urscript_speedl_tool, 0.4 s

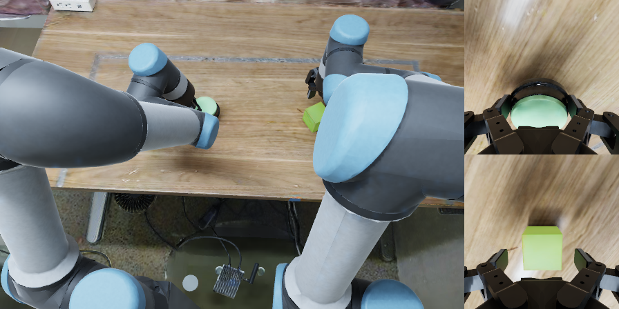R 243 840 572, 0 100 1, 46 1 -89, 85. L -99 869 582, 31 94 16, -47 0 88, 73. Camera 914, 0 89 45, 100 0 0

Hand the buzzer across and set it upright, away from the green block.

speedl(in_tool([-0.002, 0.001, 0.023, 0.00, 0.00, 0.00]), a=5) # right
rq_move(0) # right
speedl(in_tool([0.008, 0.001, 0.016, 0.00, 0.00, 0.00]), a=5) # left
rq_move(154) # left
